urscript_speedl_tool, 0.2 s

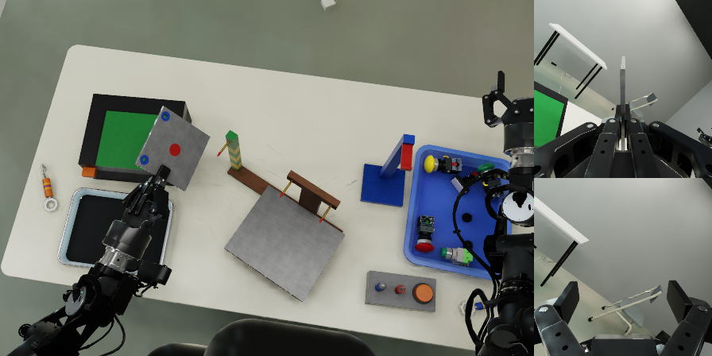R 481 841 488, 10 -14 99, 74 -65 -16, 87. L -196 911 307, 41 -4 91, 67 -67 -32, 6. Camera 1154, 0 95 31, 100 0 0

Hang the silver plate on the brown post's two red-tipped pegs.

speedl(in_tool([0.113, -0.097, -0.170, 0.71, 0.38, -0.43]), a=5) # right
rq_move(25) # right
speedl(in_tool([-0.072, 0.230, 0.103, -0.41, -0.22, 1.41]), a=5) # left
rq_move(255) # left
